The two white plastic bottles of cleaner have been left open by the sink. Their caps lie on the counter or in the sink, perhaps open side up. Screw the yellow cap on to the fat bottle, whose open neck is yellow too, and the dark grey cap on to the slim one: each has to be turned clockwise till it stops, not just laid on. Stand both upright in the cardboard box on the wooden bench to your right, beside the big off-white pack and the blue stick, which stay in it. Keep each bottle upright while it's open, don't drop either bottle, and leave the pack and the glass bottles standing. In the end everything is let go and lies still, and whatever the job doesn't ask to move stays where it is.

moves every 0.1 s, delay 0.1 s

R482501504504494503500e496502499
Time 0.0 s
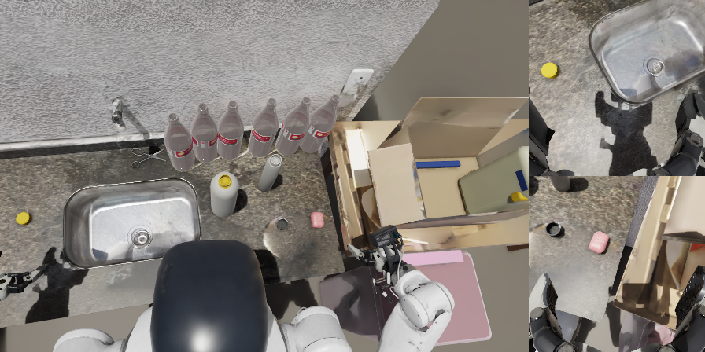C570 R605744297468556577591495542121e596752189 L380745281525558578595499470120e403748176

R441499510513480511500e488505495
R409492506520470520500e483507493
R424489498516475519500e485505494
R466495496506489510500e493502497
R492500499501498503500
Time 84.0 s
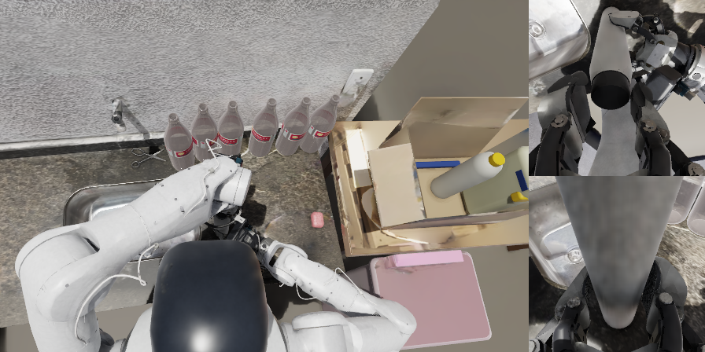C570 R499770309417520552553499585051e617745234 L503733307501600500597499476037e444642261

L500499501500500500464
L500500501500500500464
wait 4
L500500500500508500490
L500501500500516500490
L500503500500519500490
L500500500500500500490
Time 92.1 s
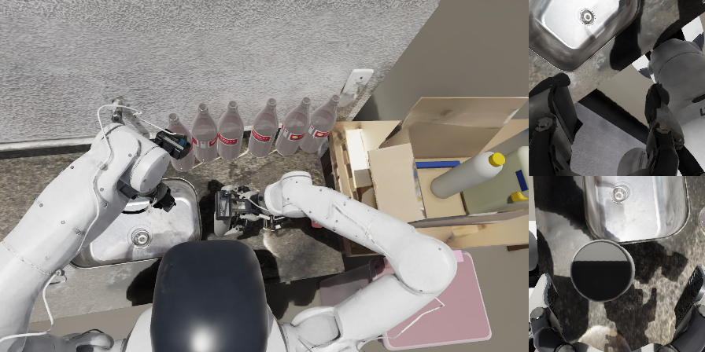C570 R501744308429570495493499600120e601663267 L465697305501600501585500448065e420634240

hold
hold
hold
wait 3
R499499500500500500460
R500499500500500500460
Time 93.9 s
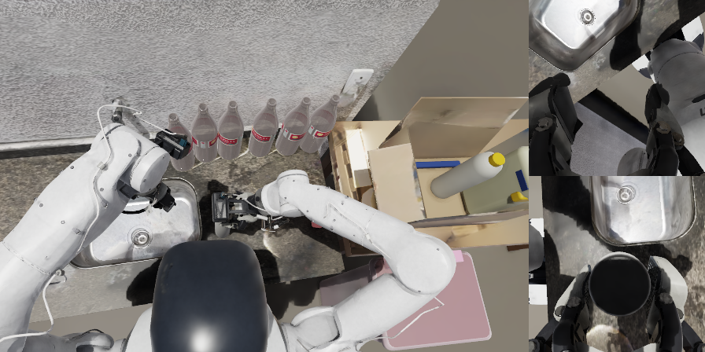C570 R500741306430571493491501600051e599661265 L465697305501600501585500448065e420634240

R499444504502517501490
R499442501502519500490
R500443500502518499490
R500443501502518500490
R500442501503518500490
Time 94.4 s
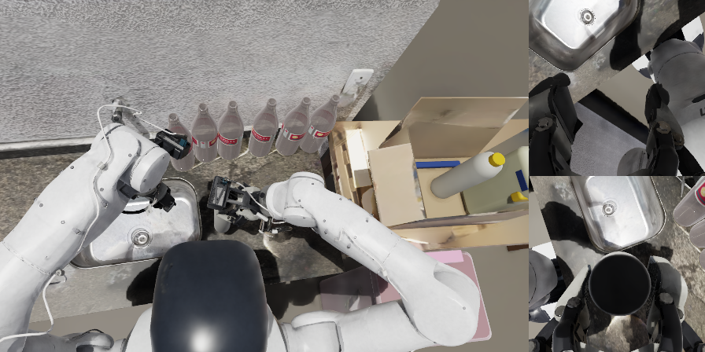C570 R500715307431571514522502598051e599650247 L465697305501600501585500448065e420634240

R499441501503518500490
R498440501503518500490
R498440501502519500490
R499440501502519500490
R498462501503510500490
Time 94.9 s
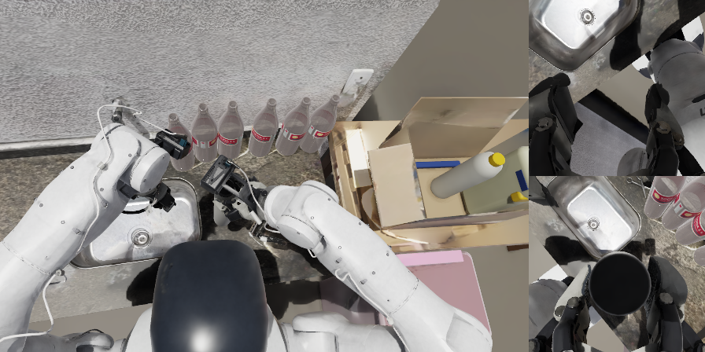C570 R500687308441572537555502584051e594644230 L465697305501600501585500448065e420634240

R497485501503502501490
R499498500
hold
R500497500
R500498500
R500498501
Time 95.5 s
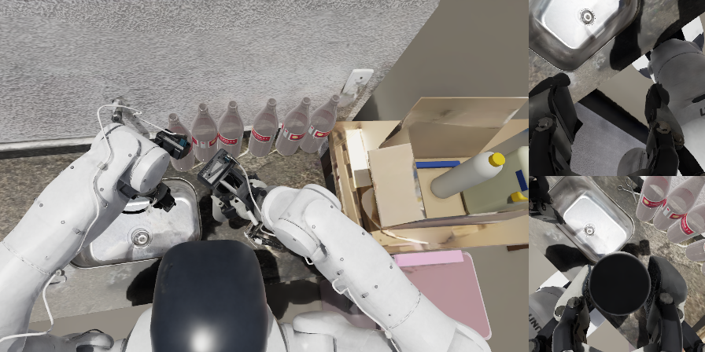C570 R500681308443571542559500581051e591642226 L465697305501600501585500448065e420634240

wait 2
R503496505e500500501
R513489516501504501490e501500502
R529482532501510502490e502501504
R547474547501516503490e503501506
R567469557501521504490e504502508
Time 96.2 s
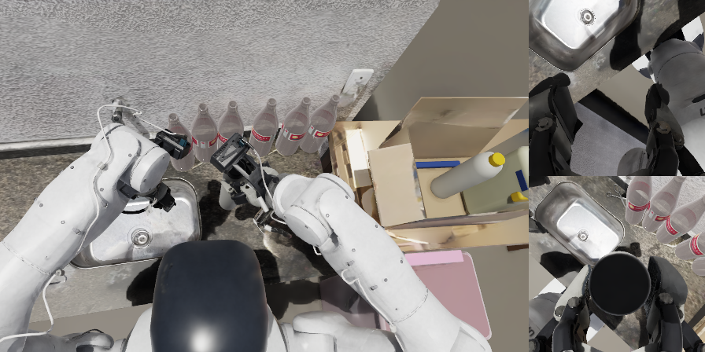C570 R508675317446569548566500575051e591642227 L465697305501600501585500448065e420634240

R586468561502524504490e505503508
R605470560501528503490e506503509
R623474553500531503490e506503510
R636478541499533502490e506504510
R645484525498535501490e506504510
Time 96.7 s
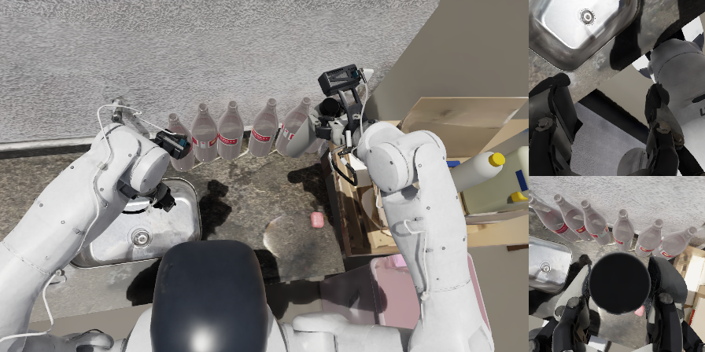C570 R558660347471566569593504536051e594644232 L465697305501600501585500448065e420634240

R645488507498535500490e506504509
R640492490498534500490e506504508
R628494475497532499490e505504508
R614495465496530498490e504504508
R594494461497526499490e504503507
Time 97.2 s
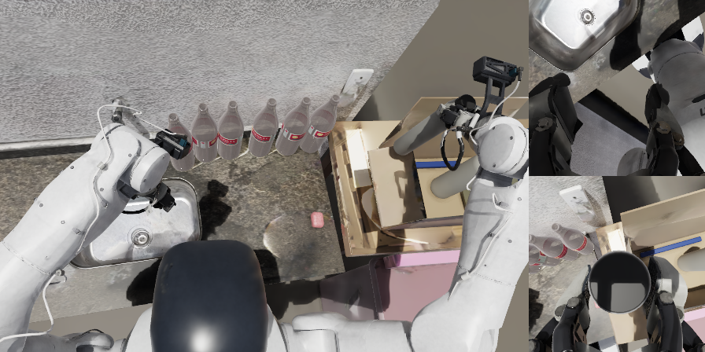C570 R629655347515569571597503476051e597646236 L465697305501600501585500448065e420634240

R573495462498522499490e503503505
R552496468498517498490e502502503
R529497480498509499490e501501502
R510498492499503500490e500500502
hold
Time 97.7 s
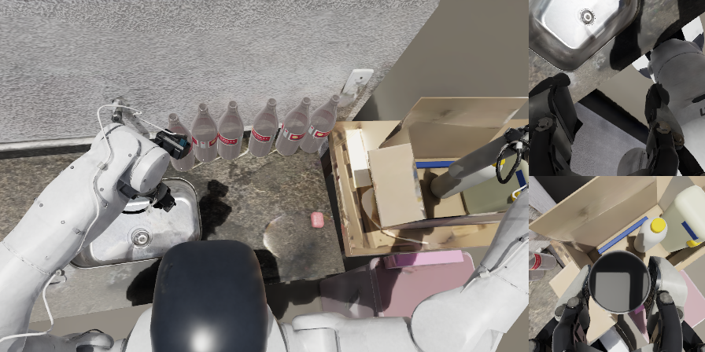C570 R658653333536571561586500449051e598647238 L465697305501600501585500448065e420634240

hold
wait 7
R509508497500501500490e504503495
R532533489499503500490e517511486
R556567481499504500490e532524476
R560601482498502501490e541537471
